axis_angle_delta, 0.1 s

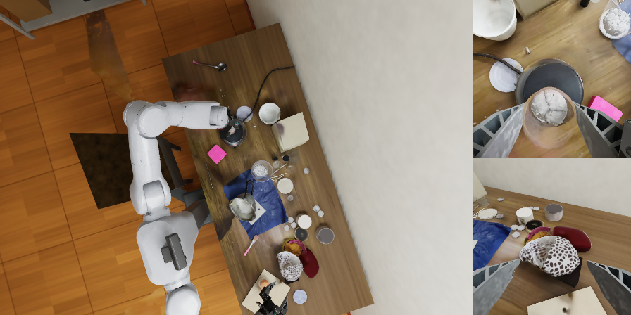R 346 -413 192, 75 28 -61, 35 -94 0, 82. L 357 396 149, 22 -12 -97, -47 -88 0, 54. Camera 324 181 1450, 2 5 -100, 95 -31 0

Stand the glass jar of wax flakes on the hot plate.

left position: 1.0 -1.5 -0.9; rotation: 0.20 -0.09 0.98 0.7; gripper: 3.6
